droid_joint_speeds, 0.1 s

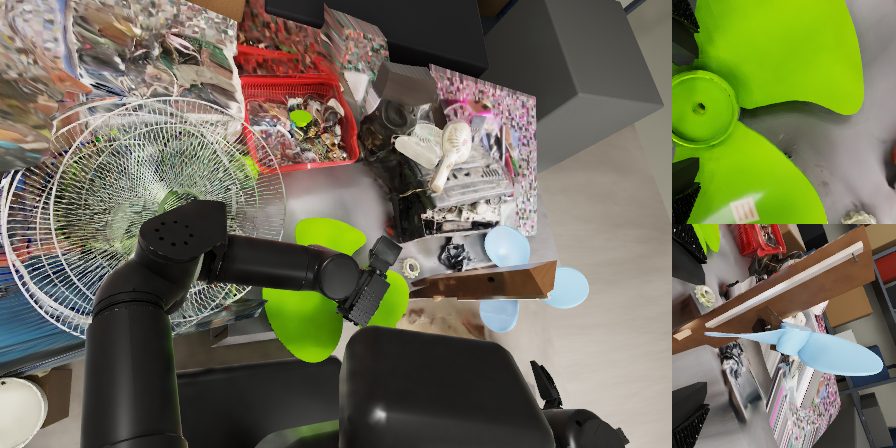R joints 92 -30 -23 -104 -83 -47 46, 78 -524 175, 98 2 -22, -5 -94 -32, 82. L joints 112 174 79 -98 128 24 71, 277 -155 45, 22 -18 -96, -59 -80 2, 82. Camera 146 196 923, 29 -36 -88, -11 -93 35

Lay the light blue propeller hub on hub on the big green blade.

[0.00, 0.00, 0.00, 0.00, 0.00, 0.00, 0.00, 0.00, -0.03, -0.02, 0.03, -0.05, 0.02, 0.00, 0.02, 0.00]
